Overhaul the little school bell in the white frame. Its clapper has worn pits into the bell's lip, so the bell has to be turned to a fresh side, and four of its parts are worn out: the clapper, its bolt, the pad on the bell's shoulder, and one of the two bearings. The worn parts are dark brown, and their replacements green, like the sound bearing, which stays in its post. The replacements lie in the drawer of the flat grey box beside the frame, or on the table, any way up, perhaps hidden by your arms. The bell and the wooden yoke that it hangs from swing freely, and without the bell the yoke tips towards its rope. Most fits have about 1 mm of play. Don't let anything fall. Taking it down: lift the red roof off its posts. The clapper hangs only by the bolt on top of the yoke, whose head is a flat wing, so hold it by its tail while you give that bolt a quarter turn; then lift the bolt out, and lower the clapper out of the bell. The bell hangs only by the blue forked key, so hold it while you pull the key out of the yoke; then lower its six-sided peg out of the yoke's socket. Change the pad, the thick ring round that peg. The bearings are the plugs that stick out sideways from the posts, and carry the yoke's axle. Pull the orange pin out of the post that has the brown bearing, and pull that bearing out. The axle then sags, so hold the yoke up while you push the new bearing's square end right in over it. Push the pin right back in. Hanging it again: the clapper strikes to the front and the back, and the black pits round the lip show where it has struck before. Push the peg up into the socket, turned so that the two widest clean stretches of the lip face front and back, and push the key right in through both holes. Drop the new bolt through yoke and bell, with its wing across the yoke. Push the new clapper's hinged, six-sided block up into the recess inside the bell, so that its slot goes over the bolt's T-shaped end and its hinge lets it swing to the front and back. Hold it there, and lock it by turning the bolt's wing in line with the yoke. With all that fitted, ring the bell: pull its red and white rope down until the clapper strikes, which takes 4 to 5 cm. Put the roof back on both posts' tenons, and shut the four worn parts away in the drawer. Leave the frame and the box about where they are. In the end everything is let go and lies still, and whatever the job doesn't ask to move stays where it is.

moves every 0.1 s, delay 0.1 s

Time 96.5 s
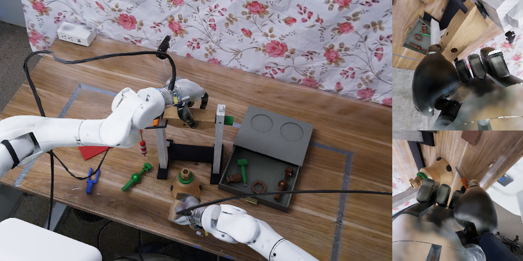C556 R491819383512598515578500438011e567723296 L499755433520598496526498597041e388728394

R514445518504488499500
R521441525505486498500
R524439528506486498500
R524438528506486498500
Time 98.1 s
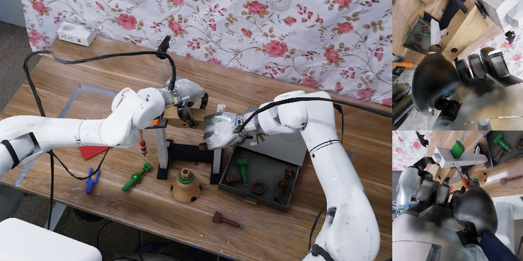C556 R513753410503594535600501490011e565695318 L499755433520598496526498597041e388728394

hold
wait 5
R501499503
R502499506500500499500
R502499507
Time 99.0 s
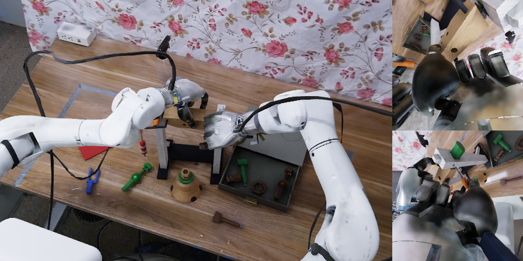C556 R513753411503594535600500490011e565694318 L499755433520598496526498597041e388728394

R501500506
R501500506e497489505
R502500508e497487505
R503500509
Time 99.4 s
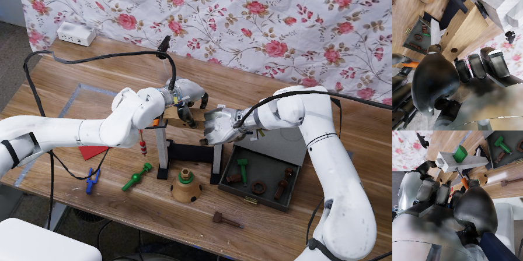C556 R514753413503594534600500490011e564692321 L499755433520598496526498597041e388728394

R502500511
R502500511
R502499511
R502499510
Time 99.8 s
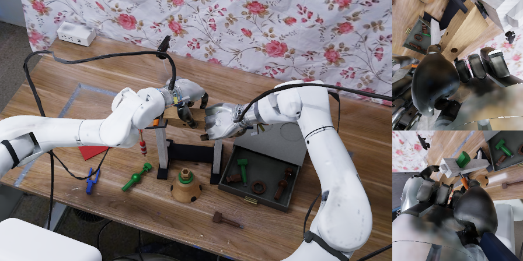C556 R514753417504594534600500490011e562690324 L499755433520598496526498597041e388728394

R502500510e495491507
R502500508e496490505
R502500506
R501500504
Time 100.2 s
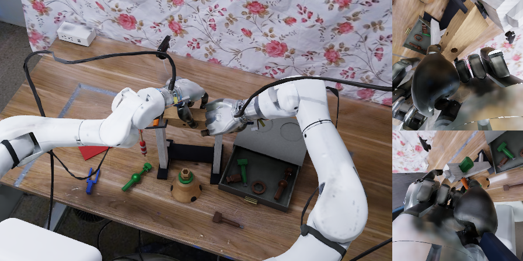C556 R515753421504594534600500490011e561688326 L499755433520598496526498597041e388728394

R501500502
hold
hold
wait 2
R501499501500500500540
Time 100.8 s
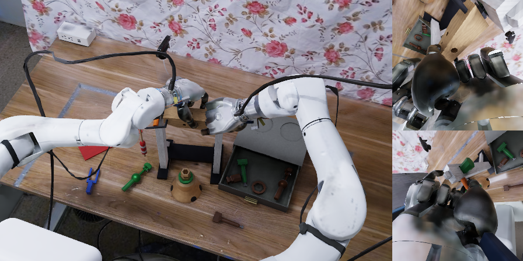C556 R515753421504594534600500490011e560688327 L499755433520598496526498597041e388728394

R501499501500500500540
R499490496500500500540
R498481491500499500535
R495477487503501499524
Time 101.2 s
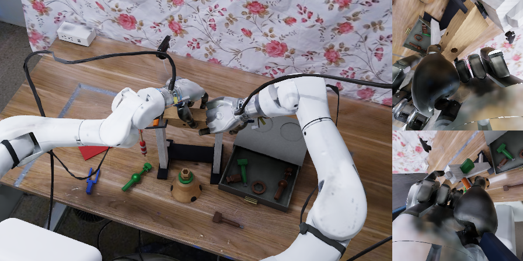C556 R515752421504594534600499490061e561687326 L499755433520598496526498597041e388728394

R493478483505502498509
R482500473512504494500e522503451
R473520468519507490500e524515434
R466545465519506490500
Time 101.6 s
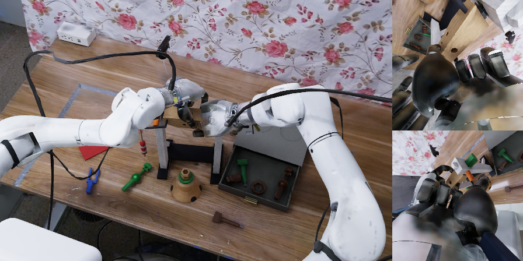C556 R512747415513587547598494483077e566687314 L499755433520598496526498597041e388728394

R461559470520505492500
R461567477518504493500
R462569481515504494500
R464569487515505494500
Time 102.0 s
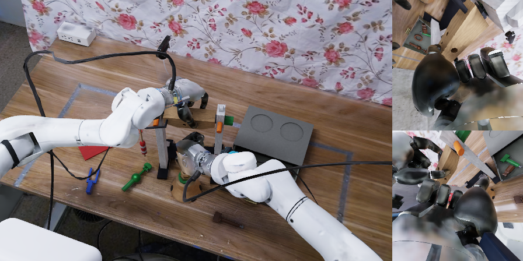C556 R501767410530566569595488470077e570701298 L499755433520598496526498597041e388728394

R465572489515507494500
R465573489515510492500
R466573489515513489500
R469563488514515487500e452587534
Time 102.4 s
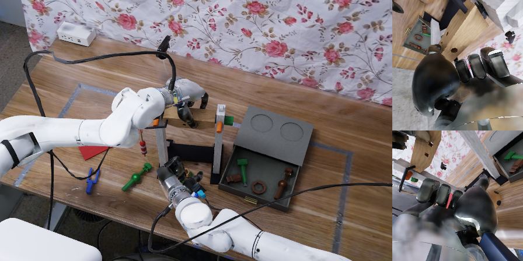C556 R491790410549540578587486453077e564723306 L499755433520598496526498597041e388728394

R472554487514517486500e440585524
R478539489514519485500
R481531490513519483500
R485520490512518483500
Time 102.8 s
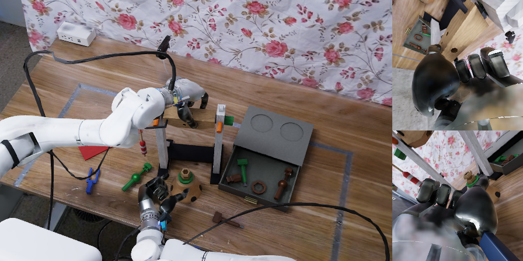C556 R483806407573510567568483429077e542753316 L499755433520598496526498597041e388728394

R488514490511518483500e426556467
R493510491507514488500e442543462
R500514489502511493500
R502507496501506496500
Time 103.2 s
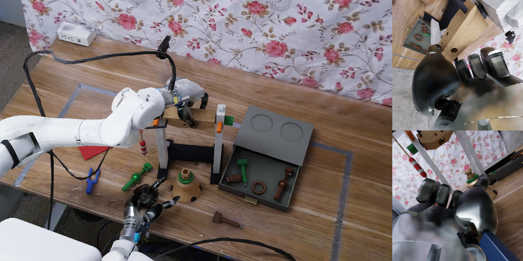C556 R479809404585485551548483414077e518771309 L499755433520598496526498597041e388728394

R501503499e492504494
hold
hold
hold
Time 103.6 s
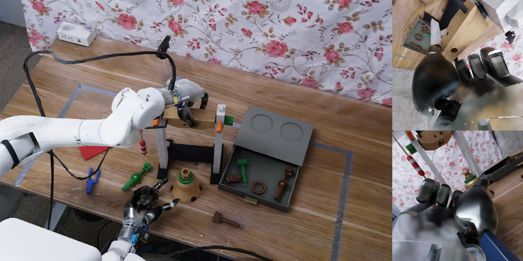C556 R479810403586482547544483412077e513773307 L499755433520598496526498597041e388728394

hold
R505502505
R511503510
R517504515
R520504517e503501493
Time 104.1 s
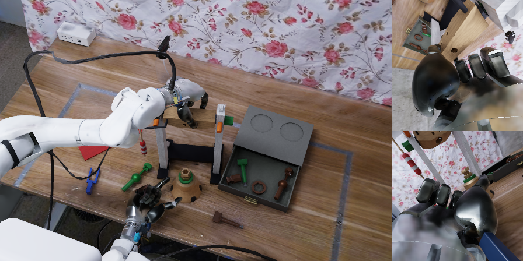C556 R481811406586483548545482412077e514773307 L499755433520598496526498597041e388728394

R520504517e502502491
R520505513
R516504511
R512502509
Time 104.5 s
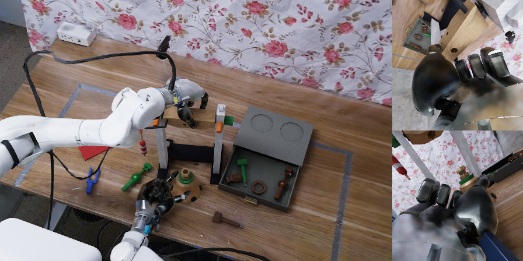C556 R488813412586483548545482412077e516773306 L499755433520598496526498597041e388728394

R507501505
R503500502
hold
hold
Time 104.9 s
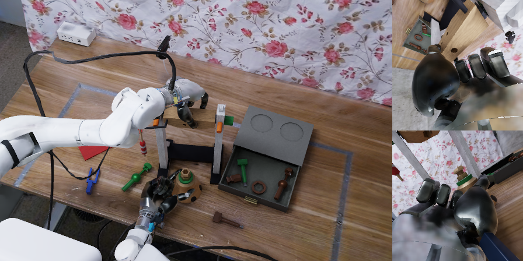C556 R490813413586482547544482412077e517772307 L499755433520598496526498597041e388728394

R500499501500500501467
R500499501500500501467
R500499500501500500488
R500500500500500500489
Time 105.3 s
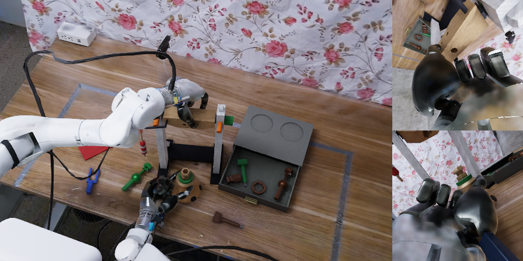C556 R490813414586483547545482412059e517772307 L499755433520598496526498597041e388728394

R499500500500500500489
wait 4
R500491500
R500482500
R504472505501498500490
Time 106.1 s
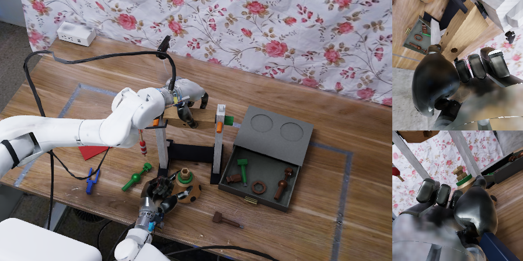C556 R490812413586483548545482413059e518772306 L499755433520598496526498597041e388728394

R508467510502495499490
R513461521501488499490
R514457530500482499490
R512451536501481500490
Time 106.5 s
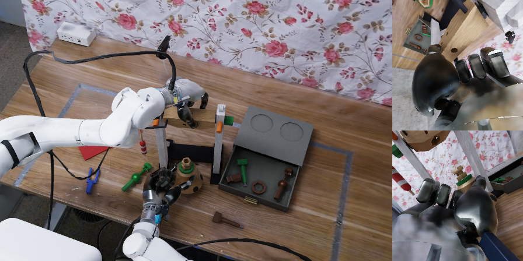C556 R492801418579484558555481419059e529767307 L499755433520598496526498597041e388728394

R505450538502482501490
R502454532503486501490
R504460525503491500490
R503470514502496500490
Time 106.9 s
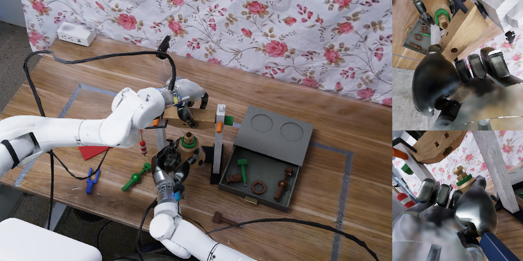C556 R493786431564484575573481434059e545755310 L499755433520598496526498597041e388728394

R502476506
R501486502
R502492502
R502495502
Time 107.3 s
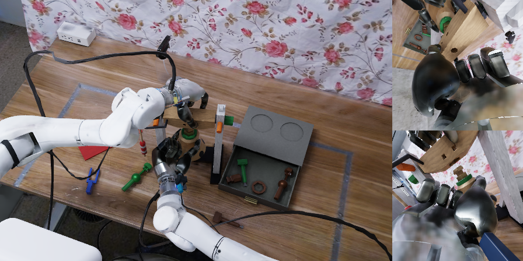C556 R494780433563483576574482435059e547751311 L499755433520598496526498597041e388728394

R502495502
R501496501
hold
hold
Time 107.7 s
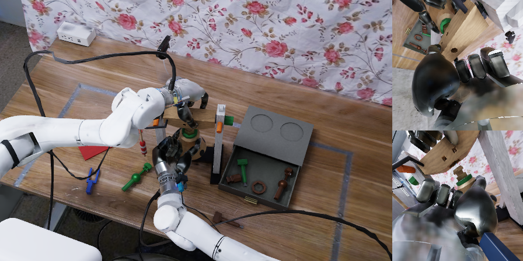C556 R494779433563483576574483435059e548751311 L499755433520598496526498597041e388728394

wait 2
R501496500501500499490
R502492500
R501489500
R500488500
R499487500
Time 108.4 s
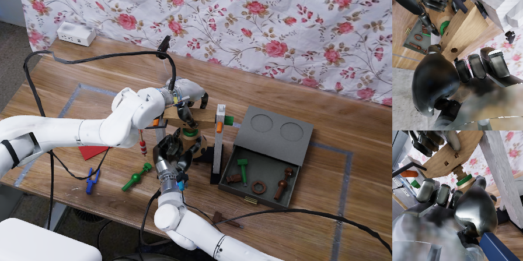C556 R495776433563482576574482435059e548750311 L499755433520598496526498597041e388728394

R500487500
R500487500
R500488501
R500490501
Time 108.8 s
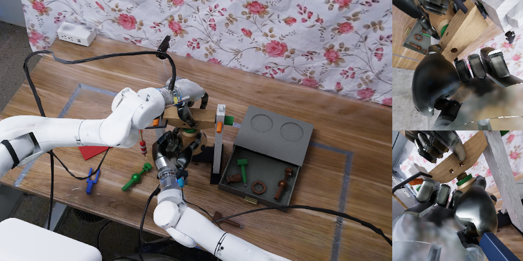C556 R494771433562482576574482435059e549749311 L499755433520598496526498597041e388728394

R500492500
R500495500
hold
hold
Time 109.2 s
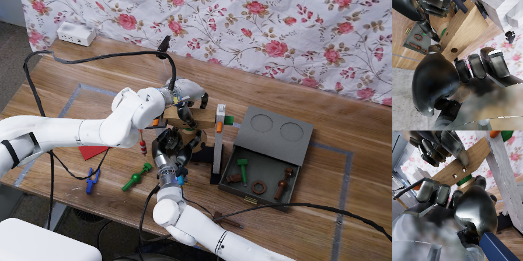C556 R494768433562482576574483435059e550748312 L499755433520598496526498597041e388728394

hold
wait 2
L500500500500500501523
L500500500500500501523
L500500500500500501515
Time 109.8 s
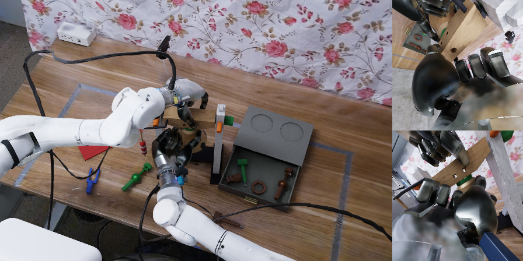C556 R494768433563482576574482435059e550748312 L499755433520598497526498597051e388728394

L500503498
L500503498
L500502498
hold
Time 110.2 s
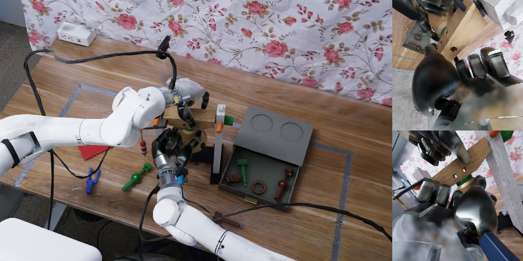C556 R494769433563482576574482435059e550748312 L499755433519598497526498597059e389727395

L498491500
L496481501
L491467503501501500500
L485460504502503501500
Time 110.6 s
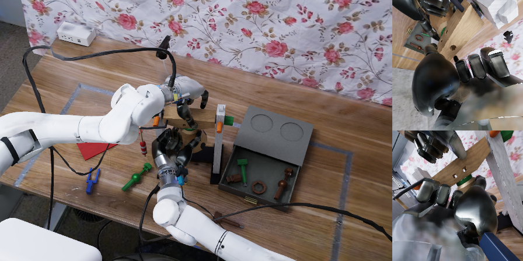C556 R494769433563482576574482435059e550748312 L498751433518598496526499596059e387724395

L467458506505509504500e462466506
L452461508507515507500e443464501
L437465515508516509500
L431470516508516509500
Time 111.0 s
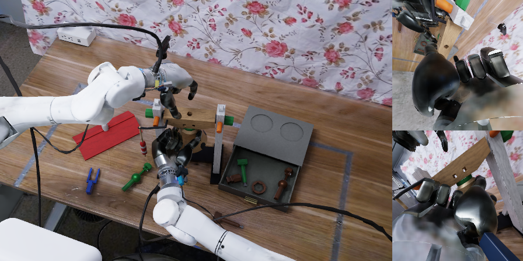C556 R494769433563482576574482435059e550748312 L486738432510599497543498590059e373714396

L428485513506516510500
L426495512505516510500
L428513509503516509500
L430524507501515509500
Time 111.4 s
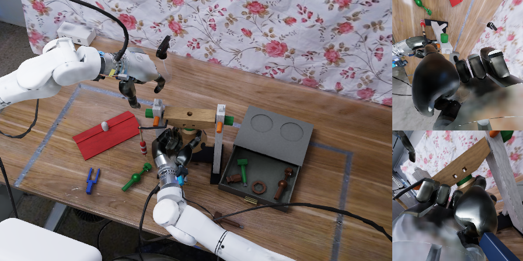C556 R494768433563482576574482435059e550748312 L461733434497600504566499575059e351707388

L435539501499515508500
L442545499498515506500
L448553494496515504500
L453558491496515503500
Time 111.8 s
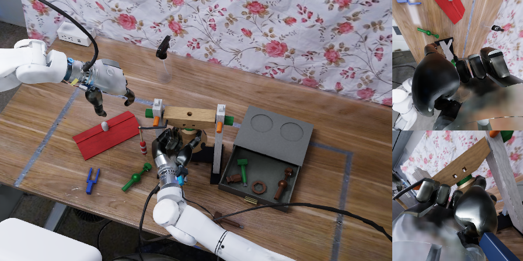C556 R494768433563482576574482435059e550748312 L439746433490599506582505557059e337705376

L459562487496516502500
L464563484495516502500
L469564482495515500500
L473564481495516499500e502524497
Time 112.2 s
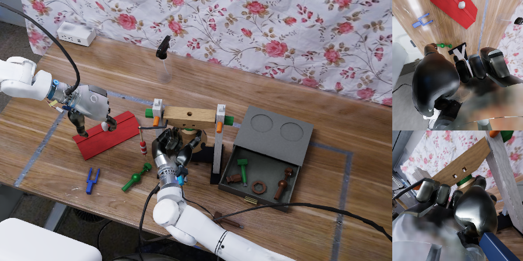C556 R494768433563482576574482435059e550748312 L425769429490599505593508535059e333709371

L476566477495516498500e505529499
L482567474495516497500
L484568470494517497500
L487564471495517496500
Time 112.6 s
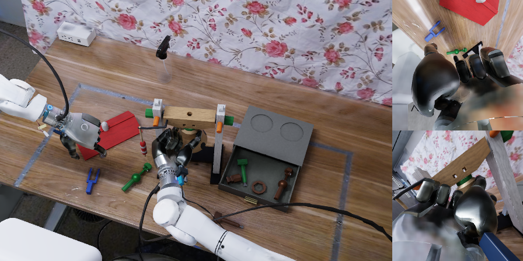C556 R494768433563482576574482435059e550748312 L415793422493600505599506512059e335717371

L493553474495514495500
L496544476495512495500
L498531483497509497500
L500521488498506498500
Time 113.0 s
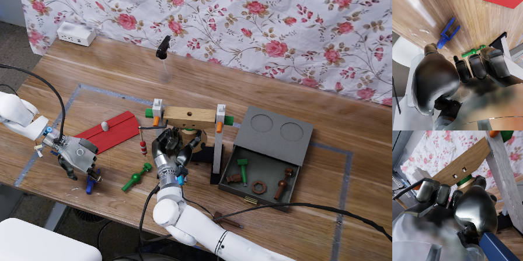C556 R494768433563482576574482435059e550748312 L411813414499600502600501492059e338726371

L501510494499503499500
L500504497
hold
hold
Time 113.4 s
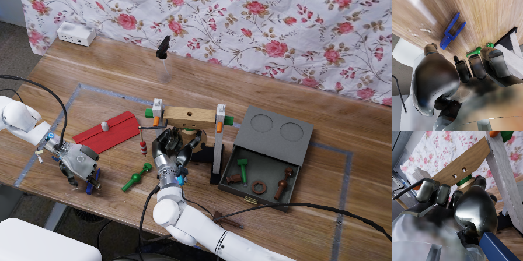C556 R494768433563482576574482435059e550748312 L411817412500600500599500489059e339728372

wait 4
L500508499500500499468
L499515499500500499468
L499521498500500500488
L501523498
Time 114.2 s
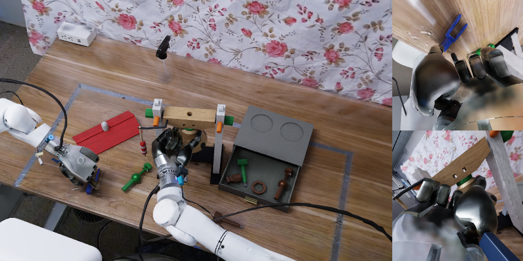C556 R494768433563482576574482435059e550748312 L411820413501600501599499488026e340729372

L502520498
L501516497
L501508498
L501503499
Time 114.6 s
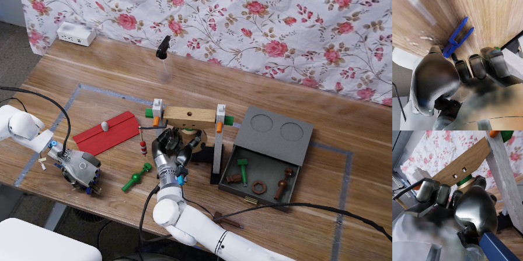C556 R494768433563482576574482435059e550748312 L411827412501600501599500488027e341732372

L501501500
hold
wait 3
L500500500500500500478
L500500500500500500478
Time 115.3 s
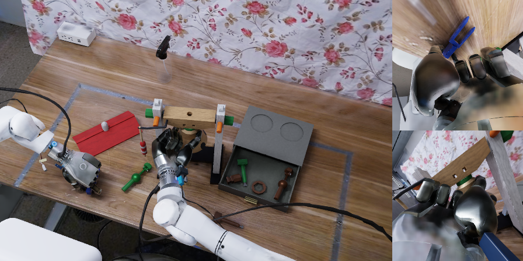C556 R494768433563482576574482435059e550748312 L411828412501600501599499488020e341732372

L500500499500500500494
hold
hold
hold
